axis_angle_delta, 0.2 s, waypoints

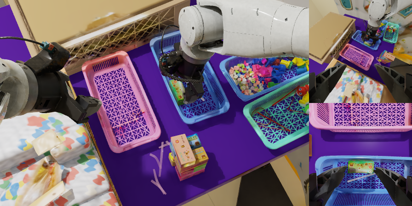R 472 -27 42, 1 17 -99, 100 0 1, 75. L 406 217 291, 29 -49 -82, -86 -51 0, 75. Camera 66 187 869, 42 -14 -90, -33 -94 -1

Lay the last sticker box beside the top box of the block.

right position: -0.1 0.3 -1.4; rotation: 0.01 0.42 0.91 0.5; gripper: 6.8
left position: 0.0 0.0 0.0; rotation: -0.19 0.12 0.97 0.2; gripper: 7.5
